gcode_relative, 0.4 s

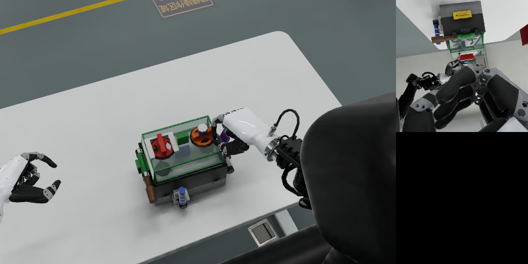R 437 -64 168, 32 81 -49, 88 -6 47, 0, tips -66 121 182, -75 150 201, -73 119 151, -92 124 140, -112 129 130. L 444 291 243, 4 -93 -38, 99 -1 15, 30, tips 49 113 185, 52 179 195, 53 126 143, 74 131 135, 94 134 126. Camera -26 173 968, 51 -22 -83, -39 -92 0

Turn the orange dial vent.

T1 G91 G1 X0.0 Y-0.3 Z-0.1
T2 G91 G1 X-1.8 Y13.9 Z0.8 A-3.3 B3.9 C4.2 S35.1
